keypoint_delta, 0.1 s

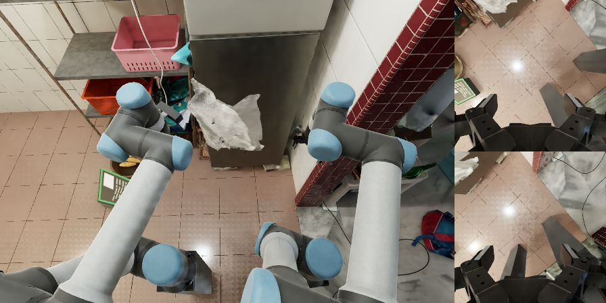R 259 734 431, -2 100 1, 77 2 -64, 85. L -220 730 454, 10 99 6, 77 -4 -64, 85. Camera 1073, -2 86 52, 100 2 0

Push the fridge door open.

R500500500 L474503573547479539555485548
